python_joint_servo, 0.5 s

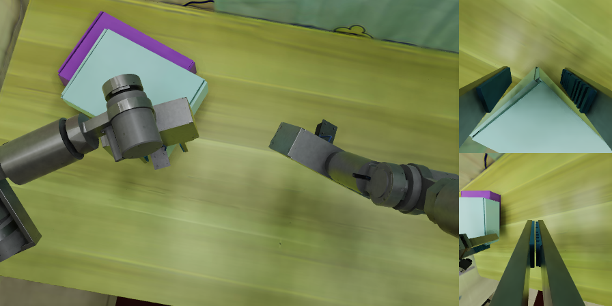R joints 18 94 108 86 6 0 16, 439 -99 170, 35 30 -89, -21 -90 -39, 1. L joints -131 -97 148 -76 -33 100 94, 420 129 88, 0 -6 -100, -41 91 -6, 65. Camera 181 -30 1064, 25 4 -97, 16 -99 0
right.servo_j([0.319, 1.638, 1.878, 1.503, 0.098, -0.003, 0.284])
right.gripper.move(0.001)
left.servo_j([-2.286, -1.690, 2.581, -1.333, -0.583, 1.751, 1.647])
left.gripper.move(0.065)

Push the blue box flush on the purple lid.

right.gripper.move(0.002)
left.servo_j([-2.322, -1.681, 2.550, -1.254, -0.593, 1.708, 1.712])
left.gripper.move(0.066)
